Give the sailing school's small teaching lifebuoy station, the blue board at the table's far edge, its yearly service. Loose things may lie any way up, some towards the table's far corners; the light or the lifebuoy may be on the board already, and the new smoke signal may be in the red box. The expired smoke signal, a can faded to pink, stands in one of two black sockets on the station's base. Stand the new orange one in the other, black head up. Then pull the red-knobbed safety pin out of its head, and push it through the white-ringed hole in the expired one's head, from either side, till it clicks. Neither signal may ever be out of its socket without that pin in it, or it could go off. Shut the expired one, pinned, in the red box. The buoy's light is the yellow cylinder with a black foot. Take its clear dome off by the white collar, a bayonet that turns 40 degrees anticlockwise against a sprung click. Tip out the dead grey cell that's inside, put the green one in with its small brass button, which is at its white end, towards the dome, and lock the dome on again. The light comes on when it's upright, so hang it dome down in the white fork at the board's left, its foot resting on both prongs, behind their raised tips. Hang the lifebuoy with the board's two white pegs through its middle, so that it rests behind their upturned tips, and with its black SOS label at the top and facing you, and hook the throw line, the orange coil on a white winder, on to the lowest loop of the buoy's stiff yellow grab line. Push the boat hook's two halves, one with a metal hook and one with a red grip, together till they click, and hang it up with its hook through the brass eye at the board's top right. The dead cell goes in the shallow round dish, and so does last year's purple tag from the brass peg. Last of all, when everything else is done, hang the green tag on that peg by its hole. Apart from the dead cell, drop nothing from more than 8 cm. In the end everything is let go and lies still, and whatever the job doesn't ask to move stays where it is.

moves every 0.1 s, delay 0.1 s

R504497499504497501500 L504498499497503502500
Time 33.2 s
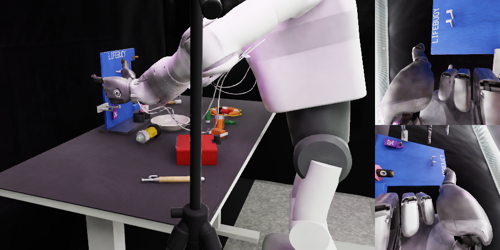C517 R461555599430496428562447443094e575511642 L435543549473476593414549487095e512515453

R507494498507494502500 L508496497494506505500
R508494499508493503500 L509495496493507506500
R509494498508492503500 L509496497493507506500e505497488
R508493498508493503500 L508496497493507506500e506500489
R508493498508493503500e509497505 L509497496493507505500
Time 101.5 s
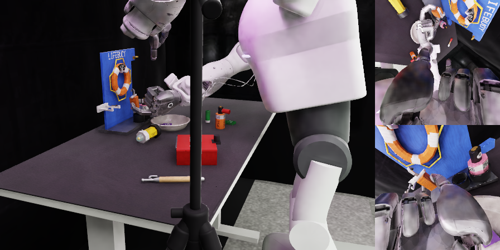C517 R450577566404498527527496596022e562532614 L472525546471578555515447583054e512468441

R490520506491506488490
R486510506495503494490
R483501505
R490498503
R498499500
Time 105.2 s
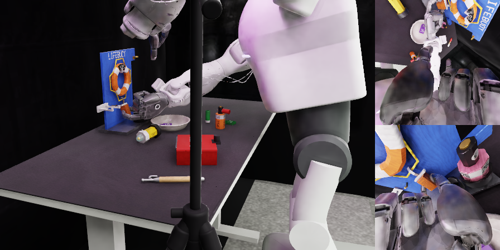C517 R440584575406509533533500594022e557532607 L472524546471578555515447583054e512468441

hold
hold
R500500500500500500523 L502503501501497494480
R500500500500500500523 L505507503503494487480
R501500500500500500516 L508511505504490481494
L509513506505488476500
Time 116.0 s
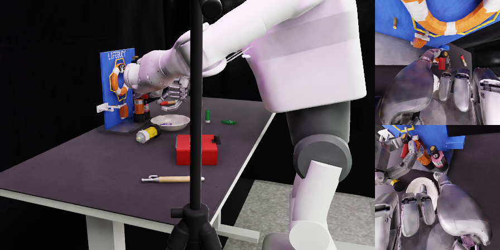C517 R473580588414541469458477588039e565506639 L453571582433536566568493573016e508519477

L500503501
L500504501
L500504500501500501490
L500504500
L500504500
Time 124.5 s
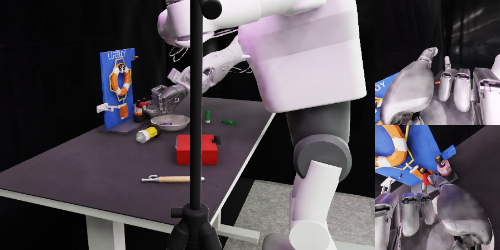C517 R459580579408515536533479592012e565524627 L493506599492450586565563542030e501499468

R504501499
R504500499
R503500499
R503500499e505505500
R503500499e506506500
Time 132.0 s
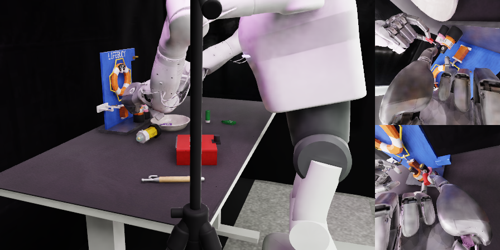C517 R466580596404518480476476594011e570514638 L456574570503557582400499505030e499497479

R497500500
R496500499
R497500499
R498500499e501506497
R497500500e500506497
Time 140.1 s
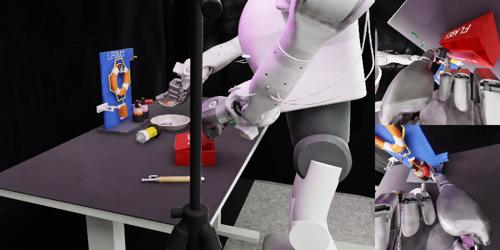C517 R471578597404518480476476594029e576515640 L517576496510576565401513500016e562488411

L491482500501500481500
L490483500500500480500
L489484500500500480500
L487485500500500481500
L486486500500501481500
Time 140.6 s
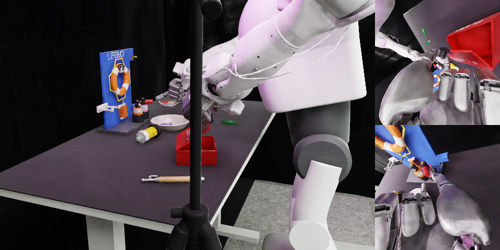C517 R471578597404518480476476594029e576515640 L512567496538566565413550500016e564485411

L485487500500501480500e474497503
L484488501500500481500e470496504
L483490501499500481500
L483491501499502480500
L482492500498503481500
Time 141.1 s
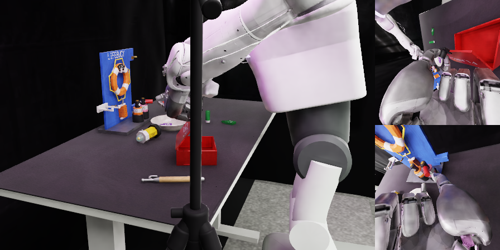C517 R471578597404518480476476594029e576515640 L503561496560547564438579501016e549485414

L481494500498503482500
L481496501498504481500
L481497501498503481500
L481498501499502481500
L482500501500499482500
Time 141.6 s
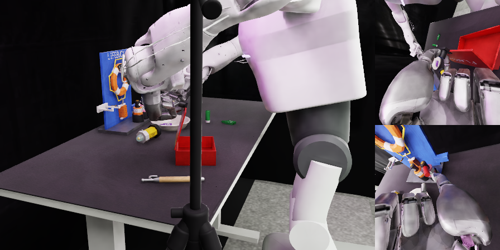C517 R471578597404518480476476594029e576515640 L492559496576523560471596501016e529484423

L483501501500496483500
L488501501500496487500
L492502501501497491500
L496501500501498495500e490495510
Le495494505
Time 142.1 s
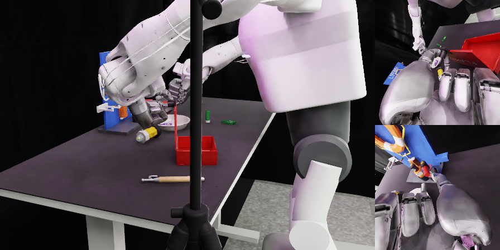C517 R471578597404518480476476594029e576515640 L486559496575505565492600501016e519484431

hold
hold
hold
R498496499496503495500 L500501500499501500522
R496491498491506489500 L500501500499501500522
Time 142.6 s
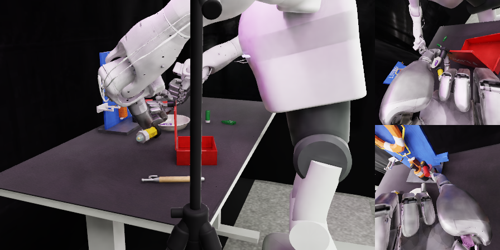C517 R470578597404521481477480595029e576515640 L486559496576506565492600500023e517483432

R495488497489507487500 L500500500500500500509
R495487497488508486500
R491495497492505491500 L492499494e493493508
R486502497497501497500 L484499487e490494512
R491502497 L483498487
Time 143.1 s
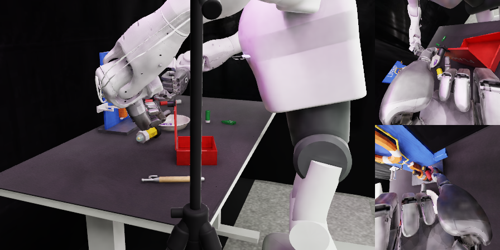C517 R466575596408536486485498599029e574514639 L483559493576506565492600500032e516482434

R498499498 L485499488
Re497494502 L491499494
Re497494502
R499499500
R499500500
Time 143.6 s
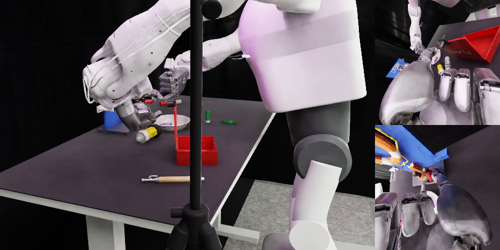C517 R465574596408536486485499599029e571514639 L479559489576506565492600500032e514482437

hold
hold
hold
hold
hold
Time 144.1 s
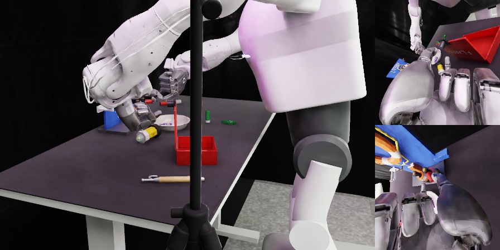C517 R465575596408536486485499599029e570514637 L479559490576506565492600500032e514482437

R491504499499499503500
R482508498498497505500
R481508495499497503500
R481507494
R486505495
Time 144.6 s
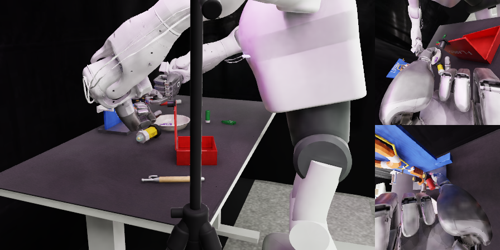C517 R457578595406531483482500598029e564516633 L479559490576506565492600500032e514482437

R491503496
R495502499
hold
hold
hold
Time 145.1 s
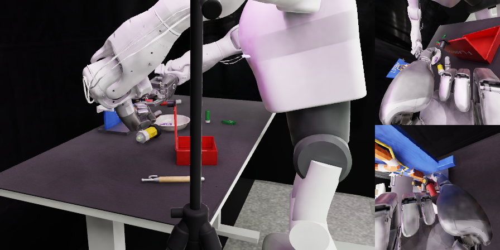C517 R455579594406531483482500598029e561517629 L479559490576506565492600500032e514482437

R500500500500500501470
R500500500500500501470
R500500500500500500487
R500500500500500500487
R500500500500500500487
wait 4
R500490500 L499499513503498503517
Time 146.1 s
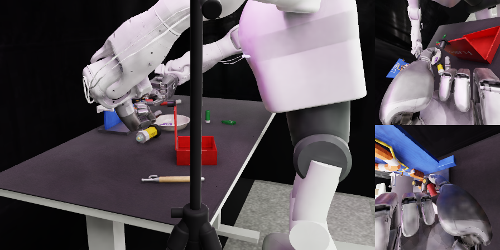C517 R455579594406531483482500598016e561516630 L479559490576506565492600500032e514482437

R500480500 L497499527505496506517
R500477501 L495499540507493508508
R500479501501500501490 L494499550510491509500
R501487500506497505490 L496497555510491510500
R501493500511495509490 L498495558509491511500
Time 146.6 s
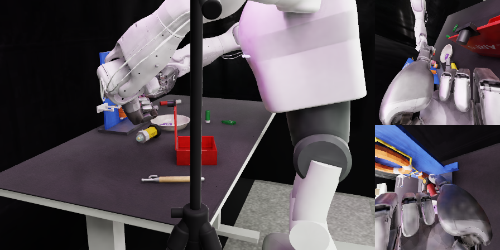C517 R455569594406528482480495598016e563513634 L476557513565506576476596513048e513483437

R502494500514493512490e501488507 L502489558509490511500
R502494499516492513490e501487507 L506485557509490511500
R504493498519490515490 L514482554510489511500
R506491498521488518490 L521481551510488510500
R507491498522487519490 L528484544509485509500
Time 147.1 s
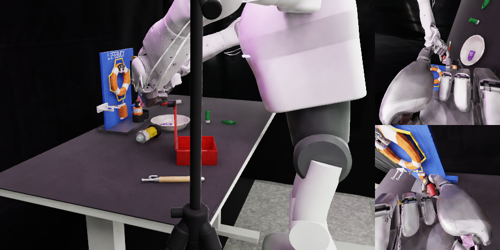C517 R457566593405509471470455584016e565508637 L482549544547503588453585522048e512485439

R508492497522486519490 L536486540509483509500
R509492497522485519490 L530491530508483507500
R509492497522485519490 L522497521507484506500
R509492497522485519490 L514499519504491504500
R509492497522485519490 L507499518
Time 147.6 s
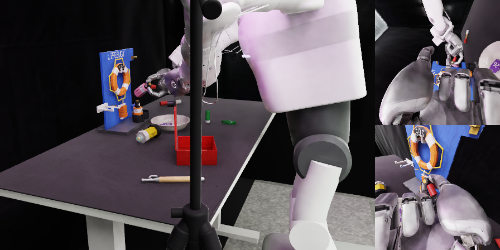C517 R462562592417493445476415547016e568502641 L495545560521495598437576518048e510492442

R509491497521485519490 L502499510
R510491498521485519490 L501500502e503507498
R509492498521485519490 Le504507496
R509492497521485519490
R509491497521484519490
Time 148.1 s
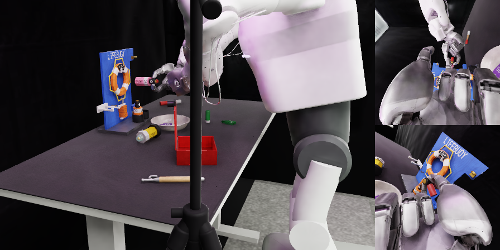C517 R466557590440495421503400504016e569496644 L496544563521494598437575518048e509495445

R509491498521484519490
R509491497521484520490
R509491497521484520490
R508491497521483519490
R508491497520483519490
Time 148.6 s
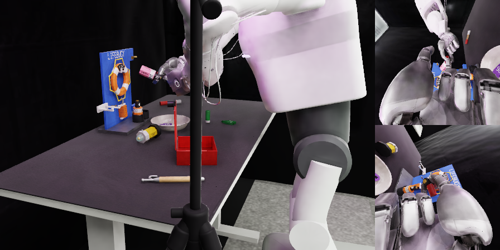C517 R471553589467513407544414472016e571490645 L496544563521494598437575518048e509495444

R509491497520483519490
R509491497521483519490
R508491497520483519490 Le503505498
R508492497520483518490 Le503505497
R508492497521482518490
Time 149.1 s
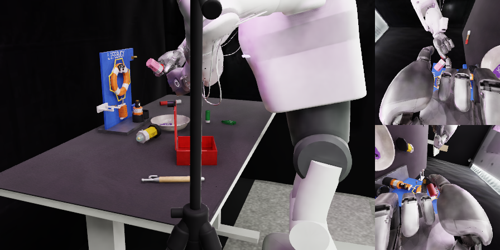C517 R476548587488542410580450466016e571483646 L496544563521495598437575518048e510496444

R507491498520482518490
R507492498520482518490
R507492498520482519490
R507491498520482518490
R507492498520482518490
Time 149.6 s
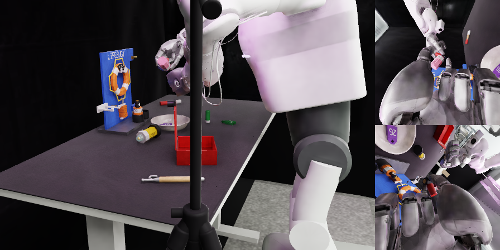C517 R480543585497572431599493488016e571476646 L496544563521494598437575518048e510496444

R507492498520481518490
R507492498520481517490
R507491498520481517490e504489500
R507491498520481518490e505489500
R507492499520481518490
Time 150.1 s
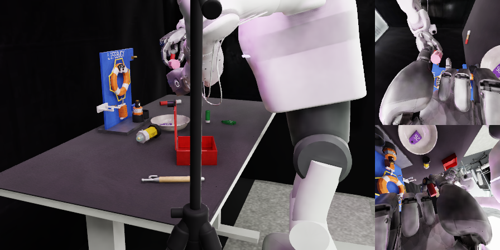C517 R485539584488591461593524528016e572468645 L496544563521494598437575518048e510496444

R507492498520481517490
R506492498520481516490
R506492498520481516490
R505493498517484514490
R504494499514487512490
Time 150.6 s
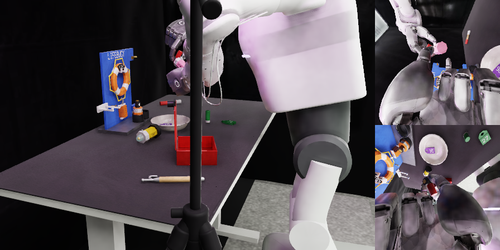C517 R489536583468594489567530568016e574460643 L496544563521494598437575518048e510496444

R503495499510490509490
R502496499508492507490
R501498500504496504490
hold
hold
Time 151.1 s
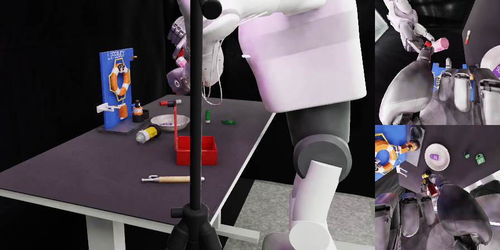C517 R490534583459591496555528579016e575457643 L496544563521495598437575518048e510497445

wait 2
L502501510500497501500
L505501520500494502500
L507500522500496501500
L506499522500498500500
L503499517
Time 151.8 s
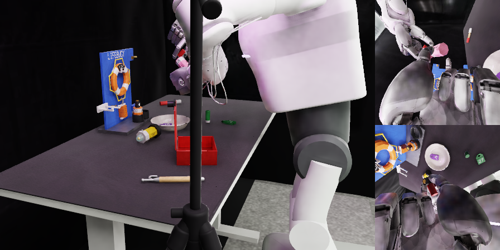C517 R490534583459591496555528579016e575457643 L498544571514495599434574513048e508501451

L502499511
L501500505e501507502
Le502506499
hold
hold
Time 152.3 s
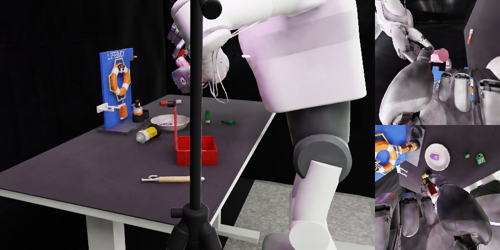C517 R490534583459591496555528579016e575457643 L499544574514495599434574513048e507503454

hold
L500500500501500500460
L500500500500500500460
L500500500500500500470
L500500500500500500470
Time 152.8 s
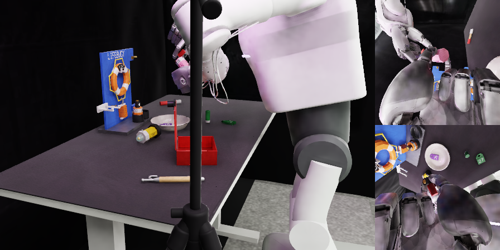C517 R490534583459591496555528579016e575457643 L498544574514495599434574513032e507503454

L500500500500500500470
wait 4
R500500500500500500520
R500500500500500500520
R500500500500500500513
hold
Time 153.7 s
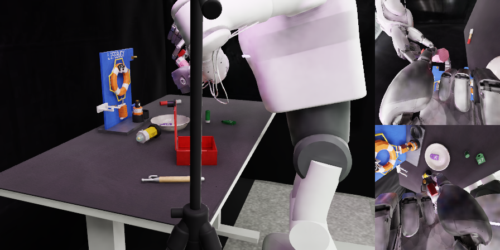C517 R490534583459591496555528579030e576457643 L498544574514495599434574513032e507503454

hold
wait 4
R505490500
R509480500
R509478501
R509479501
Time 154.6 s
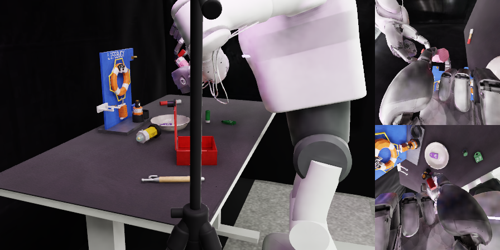C517 R493528583459591496555528579030e579455644 L498544574514495599434574513032e507503453

R505488501 L502507488500500503490
R501497501 L505514477499501505490
L506525466495501508490
L507533457492500511490e516502473
L507536452488499513490e518500471
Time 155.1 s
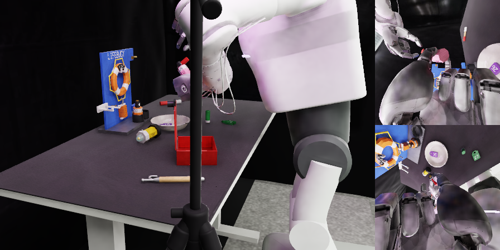C517 R494525583459591496555528579030e583454644 L501554560515503599425566510032e511502445

L507537450485498513490
L507532447483499515490
L508527445482500517490
Re498495497 L507523443480499516490
Re498495497 L507520441478499516490e543493460
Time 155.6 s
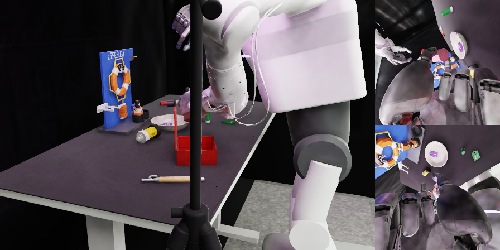C517 R494525584459591496555528579030e583454644 L506570532509538592409541491032e522497431

L503519435475499516490e543485463
L501518429472499517490e539476469
L498513431472500515490e538475474
L495509435473500513490
L492506453479500510490
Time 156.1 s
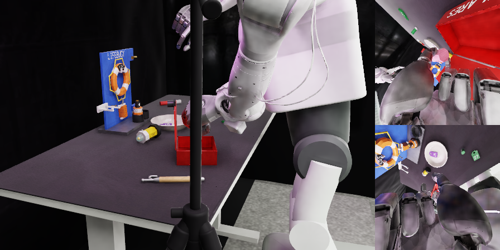C517 R494525583459591496555528579030e582453644 L506578498492577563402507480032e539489417

L490504468483501508490
L494511485491501505490
L499518497
L501511501
L501503501
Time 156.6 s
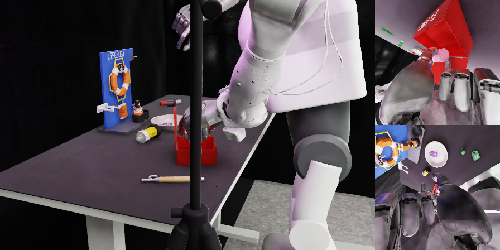C517 R494525583459591496555528579030e582453644 L504583490487585551402496481032e542488416

hold
hold
hold
L501509500501499500490
L502517500501498500490
L502516501
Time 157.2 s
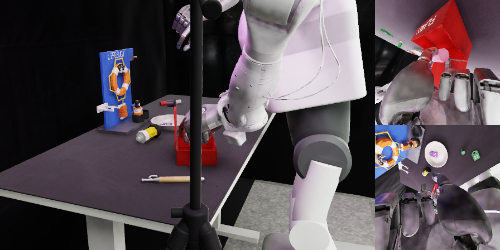C517 R494525583459591496555528579030e582453644 L504587490486585552402496479032e539490417

L501513501
L501507501
hold
hold
hold
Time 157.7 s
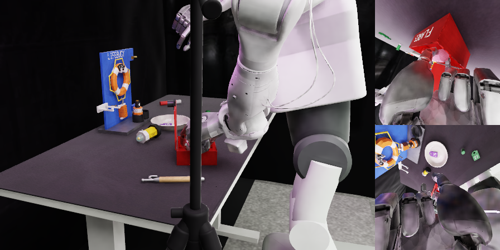C517 R494525583459591496555528579030e582453644 L504590490486585551402497479032e536493419

L500499500500500500517
L500499500500500500517
L500500500500500500514
hold
L501493496
L502486492e520488489
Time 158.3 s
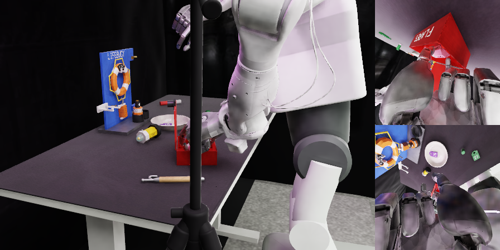C517 R494525583459591496555528579030e582453644 L505589490486584552402497479044e538491418

L502481487e526482487
L505479484
L504482487
L502486490
L501492494
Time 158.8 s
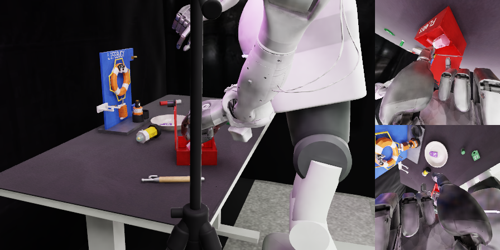C517 R494525583459591496555528579030e582453644 L506579484486585552402497479044e548483413

L500498498
hold
hold
R499503494496504496469
R498507488492508492469
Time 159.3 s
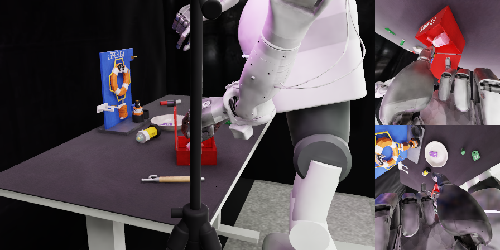C517 R494525582461592494558529576005e581454643 L506579483486585552402497479044e550482413

R497511483488511488500
R496512478484514485500
R496514476482515484500
R496515475482515483500
R496516475482516482500
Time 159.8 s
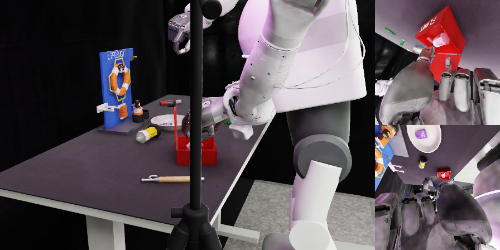C517 R492531570484595473583528548000e572459642 L506579483486585552402497479044e550482413

R496515474482516482500
R496515474482516482500
R496515475482516482500
R496515475482516482500
R496514474482516482500
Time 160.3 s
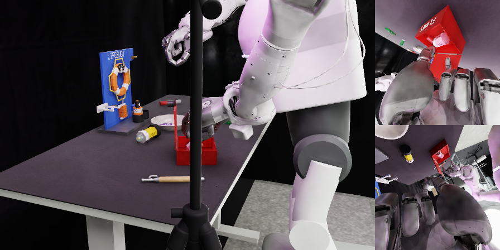C517 R489539557502582443599506512000e563470639 L506579483486585552402497479044e550482413

R497514474483516482500
R496514475483516482500
R496514475483516481500
R496514475483516481500
R496514474483516481500
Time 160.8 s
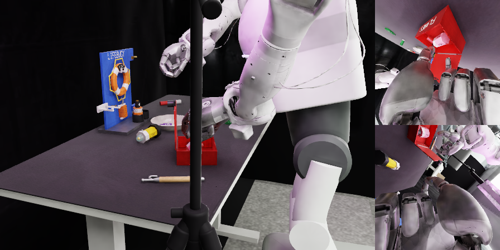C517 R486546543504557418594470484000e556483636 L506579483486585552402497479044e550482413

R497513474484516481500
R497513475484516481500
R497513475484516481500
R497513475484516481500
R497513475484516481500
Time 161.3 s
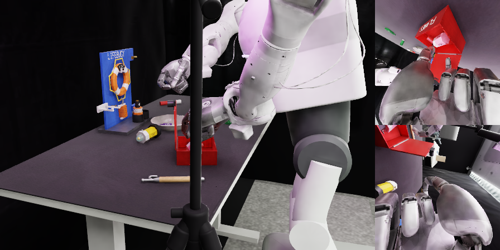C517 R484553529491529405568432473000e553500629 L506579483486585552402497479044e550482413

R497512475484516480500
R497512475485516480500
R498512475485516480500
R498512475485517480500
R498510477486515481500
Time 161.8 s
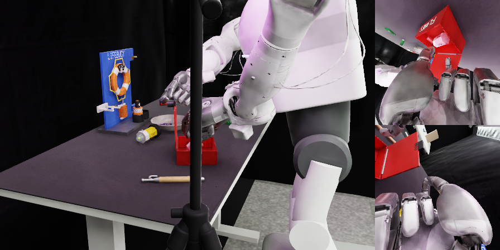C517 R482560516467508406529406481000e553517619 L506579483486585552402497479044e550482413

R499509478487514482500
R499508481489512485500
R500507483490511487500
R499506488493509490500
R500504491495506493500
